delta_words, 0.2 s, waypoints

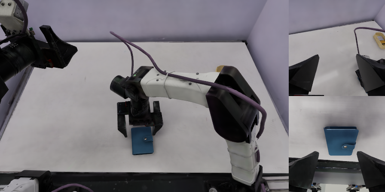R -17 652 320, -3 100 3, 99 3 10, 91. L -232 351 427, 39 15 91, 91 -19 -36, 92. Camera 705, 0 80 59, 100 0 0

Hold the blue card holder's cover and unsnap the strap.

R right 5 down 33 near 6 tipnear 1 cw 1 tipright 1
